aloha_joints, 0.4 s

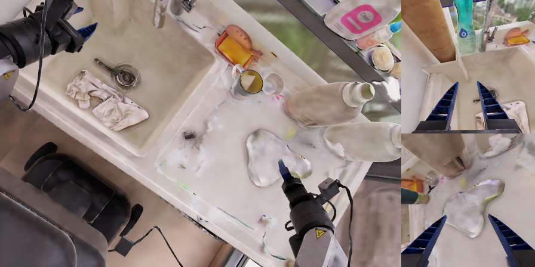R joints -25 -93 35 -80 63 -40 92, 453 -491 83, 55 16 -82, -23 -91 -33, 101. L joints -3 10 6 -138 -167 -78 -84, 440 230 110, 82 -9 -56, -14 -99 -4, 46. Camera 245 -72 848, 18 -16 -97, 58 -78 24
[-0.060, 0.172, 0.106, -2.412, -2.906, -1.369, -1.473, 0.45, -0.443, -1.629, 0.616, -1.391, 1.097, -0.706, 1.605, 0.99]

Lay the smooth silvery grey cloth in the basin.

[-0.060, 0.172, 0.106, -2.412, -2.906, -1.369, -1.473, 0.45, -0.449, -1.588, 0.619, -1.354, 1.104, -0.696, 1.589, 1.00]
